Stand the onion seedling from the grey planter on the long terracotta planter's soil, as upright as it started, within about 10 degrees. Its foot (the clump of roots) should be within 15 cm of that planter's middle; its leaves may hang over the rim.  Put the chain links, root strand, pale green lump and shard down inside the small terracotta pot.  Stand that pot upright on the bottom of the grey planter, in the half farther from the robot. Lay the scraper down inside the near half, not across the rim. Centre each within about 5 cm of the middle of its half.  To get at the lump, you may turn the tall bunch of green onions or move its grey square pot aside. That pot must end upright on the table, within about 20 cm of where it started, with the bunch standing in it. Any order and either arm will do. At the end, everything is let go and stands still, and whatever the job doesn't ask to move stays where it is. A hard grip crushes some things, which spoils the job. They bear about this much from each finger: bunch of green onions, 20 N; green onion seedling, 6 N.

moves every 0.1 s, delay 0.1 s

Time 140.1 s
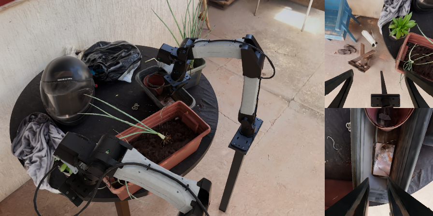C547 R515739499479597509572509568035 L444696363462589525553499585098

R520471535512481501500
R523472540511483501500
R523476540510482501500
R522479539510481501500
R520481536510482501500
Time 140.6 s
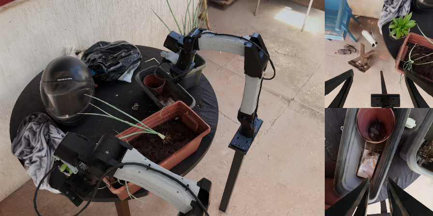C547 R523733515479596516556499583035 L444696363462589525553499585098

R514485532511478502500
R509487528512477502500
R507490517510480501500
R508494511509481500500
R508498509508482500500
